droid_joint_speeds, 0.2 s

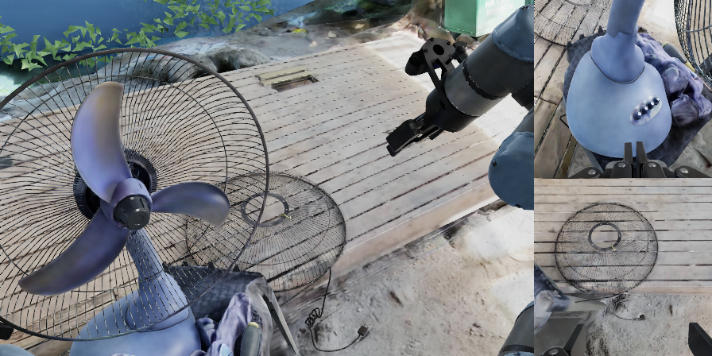R joints -73 -53 -113 -77 81 17, 372 -417 508, 48 -1 -88, -3 -100 0, 87. L joints -63 -100 -95 -104 57 110, 510 288 334, -13 -68 -73, -94 -14 30, 7. Camera -86 167 1065, 62 -39 -67, -53 -84 0

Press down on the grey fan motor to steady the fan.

[0.00, 0.00, 0.00, 0.00, 0.00, 0.00, 0.01, -0.22, -0.51, 0.16, -0.21, -0.15, 0.76, 0.93]
